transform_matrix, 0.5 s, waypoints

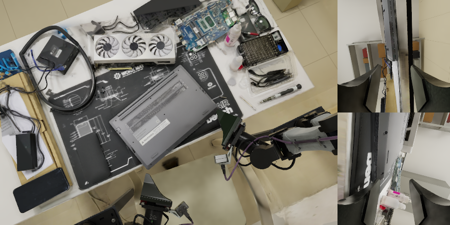R 156 -145 48, 80 52 -29, 22 19 96, 48. L 70 155 10, 82 -57 -11, -8 8 -99, 48. Camera 106 67 812, 17 -8 -98, -42 -91 0
right matrix: -0.551 0.219 0.805 0.156 0.833 0.193 0.518 -0.145 -0.041 0.956 -0.289 0.048; gripper: 0.048
left matrix: -0.572 -0.083 0.816 0.070 -0.820 0.075 -0.567 0.155 -0.015 -0.994 -0.111 0.010; gripper: 0.048

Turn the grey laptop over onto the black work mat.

right matrix: -0.538 0.206 0.818 0.154 0.843 0.109 0.527 -0.140 0.020 0.973 -0.232 0.061; gripper: 0.049
left matrix: -0.572 -0.083 0.816 0.070 -0.820 0.074 -0.567 0.155 -0.014 -0.994 -0.111 0.010
